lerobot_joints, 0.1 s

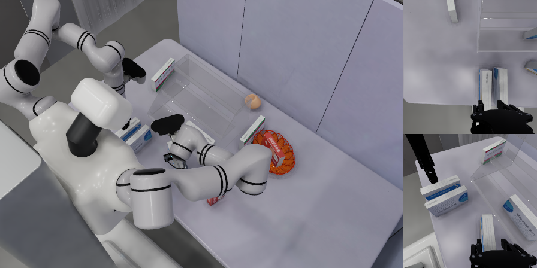R joints 56 89 -159 -112 37 55 45, 261 -20 93, 22 36 -91, 87 -50 2, 47. L joints -54 -71 142 113 102 82 106, 217 198 128, -9 3 -100, -4 -100 -3, 37. Camera -189 -528 1315, 40 35 -85, 65 -76 -1
{"right_j1.pos": 56.1, "right_j2.pos": 89.1, "right_j3.pos": -158.9, "right_j4.pos": -112.5, "right_j5.pos": 37.0, "right_j6.pos": 54.9, "right_j7.pos": 45.1, "right_grip.pos": 73, "left_j1.pos": -53.7, "left_j2.pos": -71.0, "left_j3.pos": 142.4, "left_j4.pos": 112.6, "left_j5.pos": 102.1, "left_j6.pos": 82.1, "left_j7.pos": 106.3, "left_grip.pos": 58}

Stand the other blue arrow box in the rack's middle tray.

{"right_j1.pos": 55.9, "right_j2.pos": 89.1, "right_j3.pos": -158.7, "right_j4.pos": -112.5, "right_j5.pos": 37.0, "right_j6.pos": 54.9, "right_j7.pos": 45.0, "right_grip.pos": 74, "left_j1.pos": -52.9, "left_j2.pos": -72.1, "left_j3.pos": 143.6, "left_j4.pos": 111.8, "left_j5.pos": 104.0, "left_j6.pos": 81.1, "left_j7.pos": 106.4, "left_grip.pos": 58}
